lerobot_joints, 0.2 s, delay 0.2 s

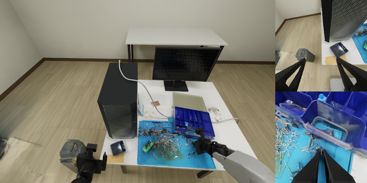R joints -2 -54 38 98 -59 -29 -15, 499 -307 14, 56 17 -81, 28 -96 -1, 13. L joints -37 9 4 -127 1 37 0, 386 280 144, 80 5 -59, -4 -99 -14, 89. Torso joints -135. Base. Camera 159 61 820, 71 1 -70, 1 -100 0
{"right_j1.pos": -1.7, "right_j2.pos": -54.3, "right_j3.pos": 38.2, "right_j4.pos": 97.6, "right_j5.pos": -59.1, "right_j6.pos": -29.3, "right_j7.pos": -14.8, "right_grip.pos": 14, "left_j1.pos": -36.6, "left_j2.pos": 9.0, "left_j3.pos": 4.1, "left_j4.pos": -127.0, "left_j5.pos": 1.5, "left_j6.pos": 37.4, "left_j7.pos": 0.3, "left_grip.pos": 99, "t1.pos": -135.0, "forward.pos": 0.0, "left.pos": 0.0, "turn_left.pos": 0.0}

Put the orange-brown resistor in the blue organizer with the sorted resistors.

{"right_j1.pos": -1.7, "right_j2.pos": -54.4, "right_j3.pos": 38.2, "right_j4.pos": 98.0, "right_j5.pos": -59.1, "right_j6.pos": -29.5, "right_j7.pos": -15.3, "right_grip.pos": 0, "left_j1.pos": -36.6, "left_j2.pos": 9.0, "left_j3.pos": 4.1, "left_j4.pos": -127.0, "left_j5.pos": 1.5, "left_j6.pos": 37.4, "left_j7.pos": 0.3, "left_grip.pos": 99, "t1.pos": -135.0, "forward.pos": 0.0, "left.pos": 0.0, "turn_left.pos": 0.0}
